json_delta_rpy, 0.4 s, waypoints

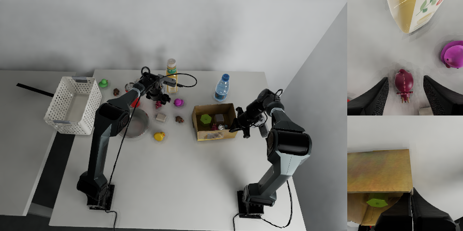R 287 -244 92, -7 42 -90, -99 -12 3, 3. L 469 102 40, 26 -11 -96, -39 -92 0, 59. Camera -167 -8 939, 52 3 -85, 5 -100 -1

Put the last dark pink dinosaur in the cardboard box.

{"right": {"position": {"x": -3.0, "y": 1.0, "z": 0.2}, "rotation": {"roll": 0.3, "pitch": 0.6, "yaw": 0.2}, "grip": 0.00}, "left": {"position": {"x": 6.2, "y": -0.5, "z": -18.4}, "rotation": {"roll": -0.3, "pitch": -0.5, "yaw": 0.5}, "grip": 0.62}}
